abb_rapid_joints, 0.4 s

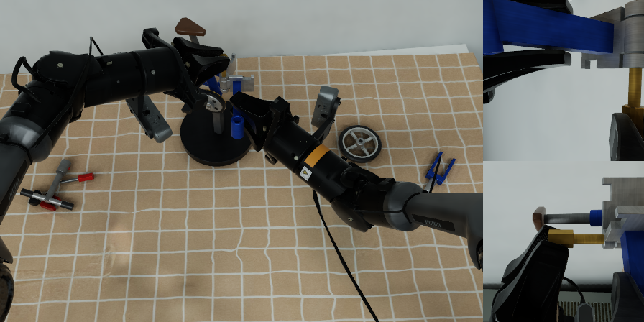R joints 28 108 -48 -12 -57 96, 421 -25 199, 77 63 0, 1 0 -100, 20. L joints -14 111 -92 -75 46 -91, 463 5 254, 40 -84 -37, 90 43 -1, 13. Camera 12 26 776, 48 -6 -88, -13 -99 0
T_ROB_R: MoveAbsJ [28.3,107.7,-47.9,-12.3,-56.6,96.4], vmax, fine, tool0;
T_ROB_R: g_MoveTo 20.5;
T_ROB_L: MoveAbsJ [-13.6,111.0,-92.2,-74.7,46.5,-90.6], vmax, fine, tool0;
T_ROB_L: g_MoveTo 12.5;

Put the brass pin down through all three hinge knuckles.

T_ROB_R: g_MoveTo 19.7;
T_ROB_L: MoveAbsJ [-13.6,112.0,-90.5,-76.6,46.1,-87.7], vmax, fine, tool0;
T_ROB_L: g_MoveTo 0.0;
